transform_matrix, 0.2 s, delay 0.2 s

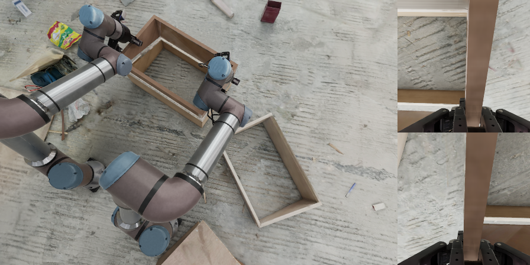R 799 -120 205, 45 -3 -89, 2 100 -2, 19. L 719 379 205, 45 -3 -90, 2 100 -2, 19. Camera 345 -234 1038, 16 10 -98, 54 -84 0
right matrix: -0.894 0.016 0.448 0.799 0.006 1.000 -0.025 -0.120 -0.449 -0.020 -0.893 0.205; gripper: 0.019
left matrix: -0.895 0.019 0.445 0.719 0.008 1.000 -0.028 0.379 -0.445 -0.021 -0.895 0.205; gripper: 0.019

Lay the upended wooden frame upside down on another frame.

right matrix: -0.887 0.016 0.462 0.799 0.005 1.000 -0.027 -0.120 -0.462 -0.021 -0.887 0.185; gripper: 0.000
left matrix: -0.887 0.020 0.462 0.719 0.011 1.000 -0.021 0.379 -0.462 -0.014 -0.887 0.184; gripper: 0.000
